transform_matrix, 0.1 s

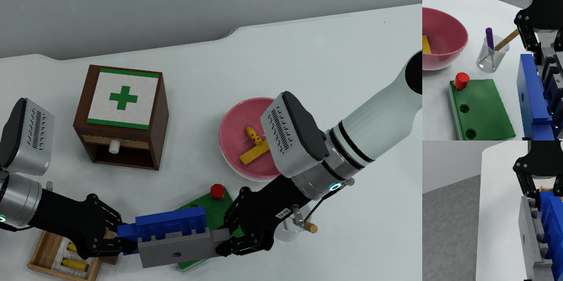R 259 -47 149, -22 72 -66, 94 -2 -34, 18. L 290 82 134, -25 -70 -66, -94 1 35, 19. Camera 96 1 806, 42 -8 -90, -18 -98 0
right matrix: 0.255 0.940 -0.225 0.259 0.693 -0.016 0.721 -0.047 0.674 -0.340 -0.656 0.149; gripper: 0.018
left matrix: 0.238 -0.938 -0.253 0.290 -0.710 0.009 -0.704 0.082 0.662 0.347 -0.664 0.134; gripper: 0.019

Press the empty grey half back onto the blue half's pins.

right matrix: 0.253 0.941 -0.226 0.261 0.693 -0.014 0.720 -0.046 0.675 -0.339 -0.656 0.146; gripper: 0.000
left matrix: 0.238 -0.938 -0.253 0.290 -0.711 0.009 -0.703 0.082 0.662 0.347 -0.665 0.134; gripper: 0.000
